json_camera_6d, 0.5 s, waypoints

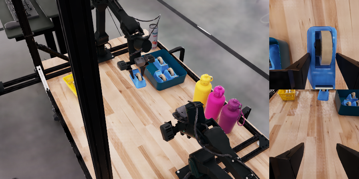R 152 127 1047, -40 -11 91, 87 -35 34, 51. L 15 -70 1290, 12 87 47, -93 27 -26, 44. Camera 981, 0 -71 -70
{"right": {"position": [0.152, 0.127, 1.047], "rotation": [-0.281, -0.929, -0.240, 0.871, -0.352, 0.343], "gripper": 0.051}, "left": {"position": [0.015, -0.070, 1.290], "rotation": [0.354, 0.405, -0.843, -0.927, 0.269, -0.260], "gripper": 0.044}}

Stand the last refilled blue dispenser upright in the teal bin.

{"right": {"position": [0.152, 0.127, 1.047], "rotation": [-0.282, -0.929, -0.240, 0.871, -0.352, 0.343], "gripper": 0.052}, "left": {"position": [0.092, -0.194, 1.425], "rotation": [0.416, 0.384, -0.824, -0.897, 0.319, -0.305], "gripper": 0.034}}
